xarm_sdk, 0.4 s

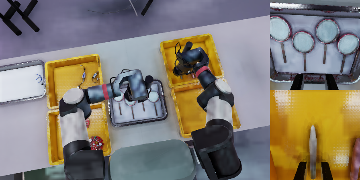R 426 -319 18, -3 0 -100, 6 -100 0, 20. L 298 -7 139, 0 1 -100, 1 -100 -1, 29. Camera 69 33 1168, 25 -4 -97, -17 -99 -1
right.set_servo_cartesian([425.8, -318.8, 17.9, -180.0, 1.6, 3.2])
right.set_gripper_position(367)
left.set_servo_cartesian([298.1, -7.1, 138.9, -179.5, -0.2, 0.7])
left.set_gripper_position(546)

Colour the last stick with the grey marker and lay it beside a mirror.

right.set_servo_cartesian([422.5, -318.0, 54.3, -180.2, 1.2, 3.0])
right.set_gripper_position(471)
left.set_servo_cartesian([298.1, -7.0, 139.0, -179.5, -0.3, 0.8])
left.set_gripper_position(566)
